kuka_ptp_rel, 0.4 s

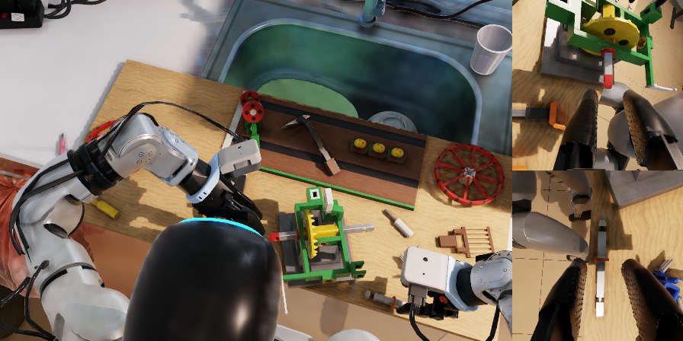R joints -92 -110 127 -11 43 -18 54, 167 -226 65, 4 55 -83, 100 -8 -1, 32. L joints -69 55 -47 -6 -89 72 -30, 224 3 115, -19 -76 -62, -81 -23 54, 23. Camera -90 -50 860, 47 8 -88, 16 -99 0

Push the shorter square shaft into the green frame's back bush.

R: PTP_REL {A1 3.03, A2 4.15, A3 2.72, A4 -1.75, A5 -0.09, A6 -0.23, A7 -8.90}
R: GRIP(30.8)
L: GRIP(23.4)
